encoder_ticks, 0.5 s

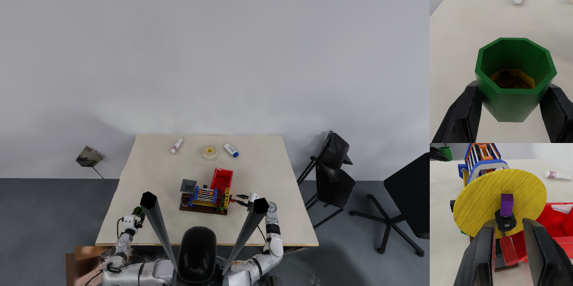R joints -52 -63 36 35 64 -13 75, 339 -151 170, 31 94 -16, 95 -30 9, 21. L joints 13 88 -30 14 -96 -42 -18, 266 375 84, 96 -3 -28, -3 -100 -2, 46. Camera -49 -47 1061, 65 3 -76, 6 -100 1
1457,1333,2455,2449,2780,1902,2900,21,2201,3044,1702,2202,956,1567,1846,46

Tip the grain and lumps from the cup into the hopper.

1457,1333,2455,2449,2780,1902,2900,20,1956,3065,1784,2255,1048,1815,1649,1
